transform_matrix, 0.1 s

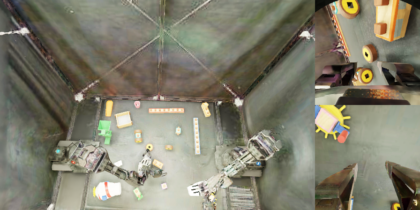R -172 -231 100, -2 3 -100, -21 98 3, 44. L 27 68 46, 83 -16 -53, -47 29 -83, 44. Camera -219 11 1244, 44 0 -90, 3 -100 2
right matrix: -0.978 -0.207 -0.021 -0.172 -0.207 0.978 0.026 -0.231 0.015 0.030 -0.999 0.100; gripper: 0.044
left matrix: -0.286 -0.475 0.832 0.027 -0.943 0.295 -0.156 0.068 -0.171 -0.829 -0.532 0.046; gripper: 0.044

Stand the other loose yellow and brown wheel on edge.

right matrix: -0.999 -0.007 -0.039 -0.157 -0.009 0.999 0.040 -0.206 0.038 0.041 -0.998 0.102; gripper: 0.045
left matrix: -0.287 -0.478 0.830 0.025 -0.947 0.274 -0.169 0.064 -0.147 -0.834 -0.531 0.055; gripper: 0.045
